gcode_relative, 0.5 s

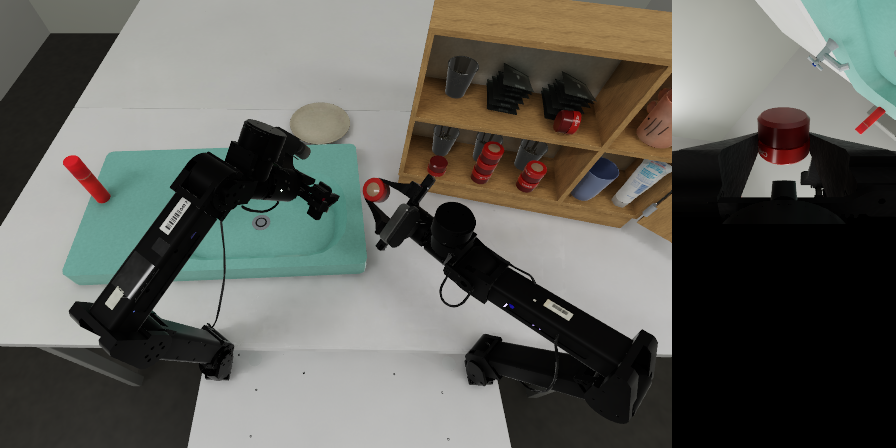R 272 -47 240, 74 67 -4, -53 54 -66, 46. L 248 61 274, 42 -64 -65, 71 67 -20, 69. Camera -193 29 837, 54 1 -84, 1 -100 0

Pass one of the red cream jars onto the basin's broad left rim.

T1 G91 G1 X11.8 Y52.3 Z-10.0 A-5.2 B-0.9 C6.0 S34.8
T2 G91 G1 X0.6 Y-0.5 Z0.4 A-0.1 B-0.1 C0.0 S67.7
